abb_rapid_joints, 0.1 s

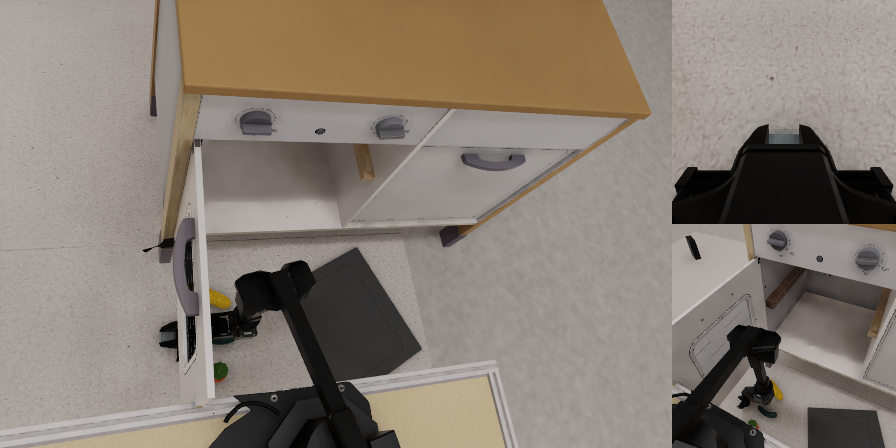R joints 11 105 -19 -78 -46 5, 250 164 23, 6 71 -70, 100 -7 1, 21. Camera 40 242 1112, 35 -37 -86, -16 -93 34
MoveAbsJ [11.1,105.2,-18.9,-78.2,-45.8,4.6], vmax, fine, tool0;
g_MoveTo 21.2;

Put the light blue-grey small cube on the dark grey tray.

MoveAbsJ [11.1,105.0,-18.4,-77.8,-45.6,4.7], vmax, fine, tool0;
g_MoveTo 0.0;
